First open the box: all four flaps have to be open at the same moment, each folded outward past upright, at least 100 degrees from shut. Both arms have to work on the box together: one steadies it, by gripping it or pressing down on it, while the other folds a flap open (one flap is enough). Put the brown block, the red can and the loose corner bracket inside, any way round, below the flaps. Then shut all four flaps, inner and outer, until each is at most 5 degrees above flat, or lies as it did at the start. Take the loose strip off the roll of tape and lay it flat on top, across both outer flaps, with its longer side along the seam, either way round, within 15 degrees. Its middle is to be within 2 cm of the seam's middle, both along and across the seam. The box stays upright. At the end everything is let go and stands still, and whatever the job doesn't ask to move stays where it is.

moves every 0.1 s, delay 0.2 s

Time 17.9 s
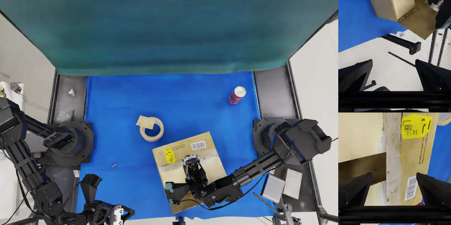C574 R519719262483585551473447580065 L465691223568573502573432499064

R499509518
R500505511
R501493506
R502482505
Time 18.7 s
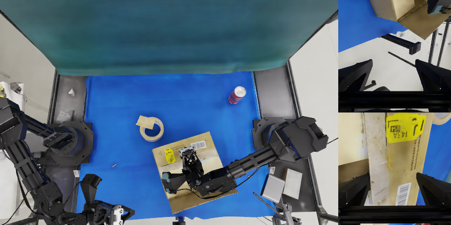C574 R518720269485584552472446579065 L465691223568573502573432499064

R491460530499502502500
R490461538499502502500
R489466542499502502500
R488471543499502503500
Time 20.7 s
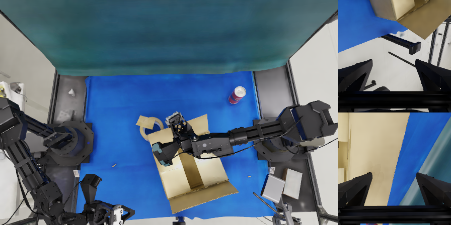C574 R506699294474586545453448572065 L465691223568573502573432499064

R502499484499478501500
R503499484499478502500
R504501482498479502500
R504501481498479502500
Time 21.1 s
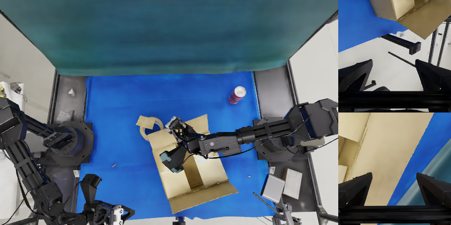C574 R506700289463586535434449555065 L465691223568573502573432499064

R505502479498479502500
R506504477498478502500
R507506476498478502500
R507508476498479502500
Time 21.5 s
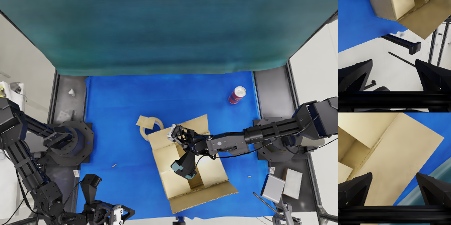C574 R507701283454586523422449536065 L465691223568573502573432499064

R507508475497480503500
R507510474497479503500
R508512474498479503500
R509513474498479503500
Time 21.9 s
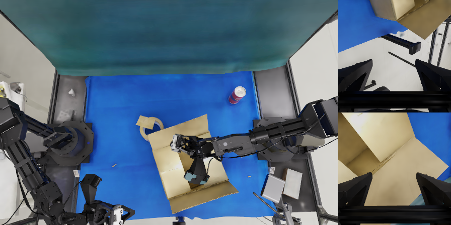C574 R509705275448585509416447515065 L465691223568573502573432499064

R510514475498481503500
R509512478498484502500
R508510482498487502500
R507508485498490501500
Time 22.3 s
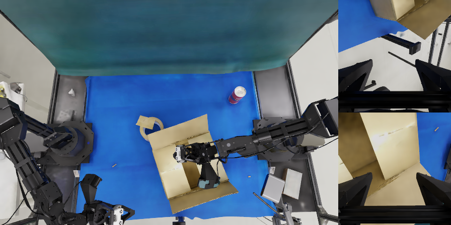C574 R511709267445584495417445493065 L465691223568573502573432499064

R506507488499492501500
R506506490499494501500
R506506492499495501500
R506506492499495500500
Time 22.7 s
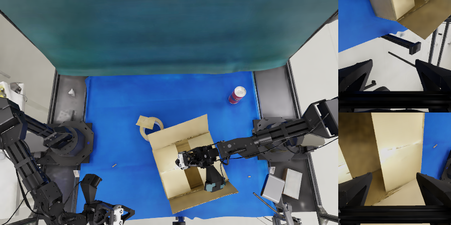C574 R513712262445583488419444482065 L465691223568573502573432499064

R505505493499495500500
R505505493499495500500
R505505495498497500500
R504504497
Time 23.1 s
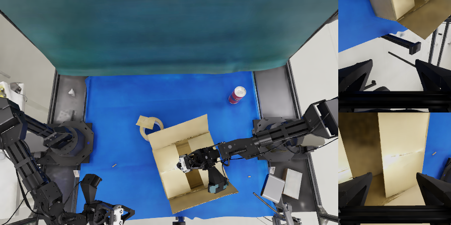C574 R514714260446583485421444476065 L465691223568573502573432499064

R503502499
R502501499
hold
R502501500
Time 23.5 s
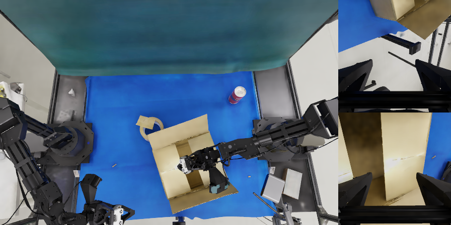C574 R515715259446583483421444475065 L465691223568573502573432499064

hold
hold
hold
hold
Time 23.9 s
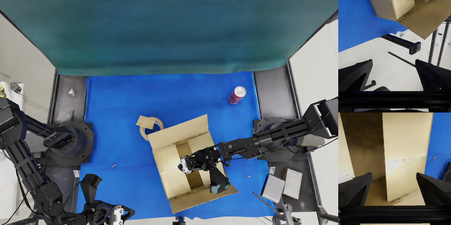C574 R515715259446583482421444476065 L465691223568573502573432499064

hold
R492511498
R483521495
R477530493
R473531493
R474522493
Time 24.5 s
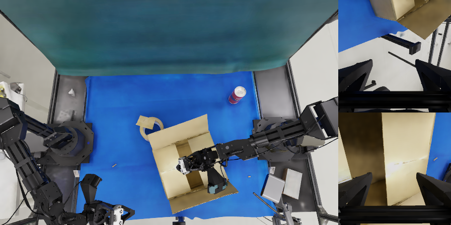C574 R513719258446582482421443476065 L465691223568573502573432499064

R476513493
R483505495
R490502497
R495495498
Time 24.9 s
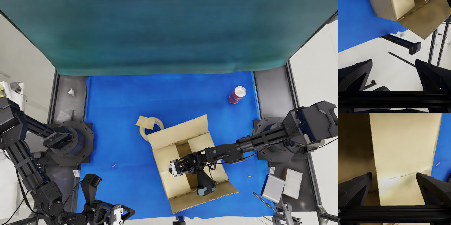C574 R506726256446583483421444476065 L465691223568573502573432499064

R497488499
R497482499
R496475499
R494465498
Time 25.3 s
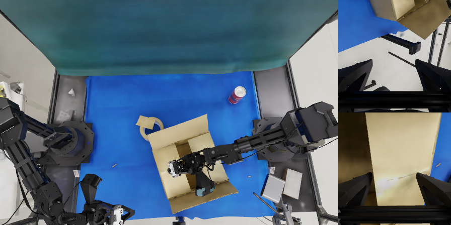C574 R505726256448583483420445475065 L465691223568573502573432499064

R492458497
R484453495
R478452493
R469455490
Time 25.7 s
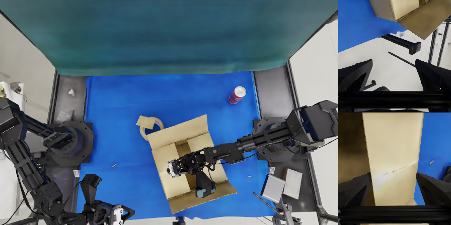C574 R504717256448584483420445475065 L465691223568573502573432499064

R463461488
R461477487
R464487488
R469493489
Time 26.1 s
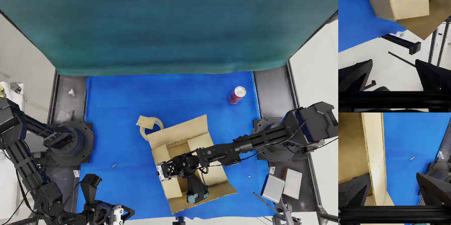C574 R494702253446583482421444475065 L465691223568573502573432499064

R476495490
R480497492
R484499493
R486500493
